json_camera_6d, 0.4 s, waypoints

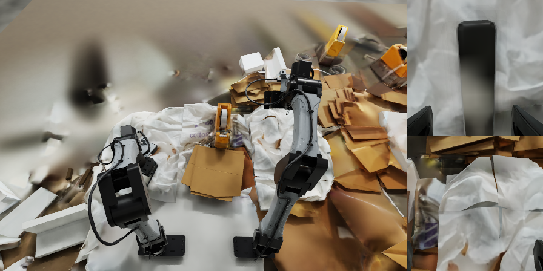R 298 -127 855, 0 3 100, 100 3 0, 98. L -252 146 902, 0 49 87, 94 29 -17, 63. Camera 916, 2 -55 -83
{"right": {"position": [0.298, -0.127, 0.855], "rotation": [0.029, -0.999, 0.031, 1.000, 0.029, 0.002], "gripper": 0.098}, "left": {"position": [-0.252, 0.146, 0.902], "rotation": [0.338, -0.823, 0.457, 0.941, 0.295, -0.165], "gripper": 0.063}}

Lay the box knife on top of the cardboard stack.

{"right": {"position": [0.298, -0.127, 0.855], "rotation": [0.029, -0.999, 0.030, 1.000, 0.029, 0.003], "gripper": 0.098}, "left": {"position": [-0.253, 0.169, 0.930], "rotation": [0.329, -0.816, 0.476, 0.944, 0.277, -0.177], "gripper": 0.062}}
